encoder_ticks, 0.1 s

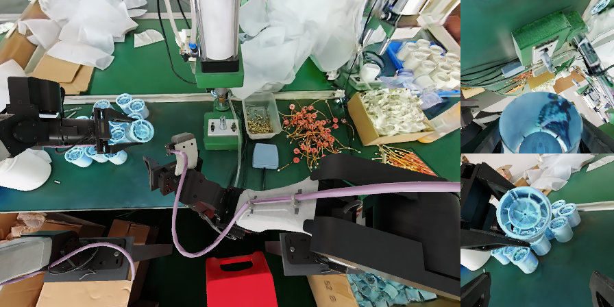R joints 71 103 38 55 27 33, 217 98 173, 71 68 -16, 55 -69 -47, 73. L joints -1 75 43 -27 52 -95, 281 171 176, 30 -79 -53, 89 4 45, 51. Camera 21 -61 604, 42 -2 -91, -2 -100 1
2861,3223,2476,2677,2359,2426,73,2036,2907,2538,1743,2640,965,51

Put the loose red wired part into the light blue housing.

2854,3074,2437,2469,2393,2527,66,2011,2881,2520,1762,2577,986,40
